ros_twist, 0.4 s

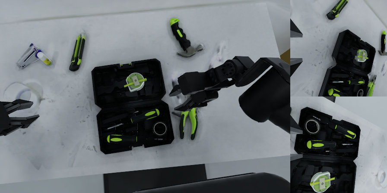R 296 -71 144, -12 59 -80, 98 21 0, 36. L 303 362 154, 27 -59 -76, -91 -41 0, 37. Camera 157 40 835, 23 -2 -97, -10 -99 0

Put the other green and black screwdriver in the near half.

right_twist: {linear: {x: 0.001, y: -0.015, z: 0.005}, angular: {x: 0.04, y: -0.01, z: 0.01}}
right_gripper: {position: 0.037}
left_twist: {linear: {x: 0.000, y: 0.000, z: 0.000}, angular: {x: 0.00, y: 0.00, z: 0.00}}
left_gripper: {position: 0.037}
